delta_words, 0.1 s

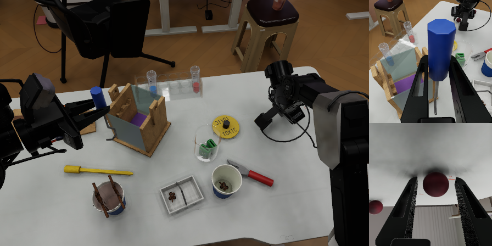R 341 672 487, 37 86 35, -54 -11 84, 41. L -166 393 297, 77 19 61, 62 0 -79, 20. Camera 688, 0 84 55, 100 0 0

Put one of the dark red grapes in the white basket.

R left 1 down 1 near 1 tipaway 0 close 6 L right 0 tipaway 0 close 20
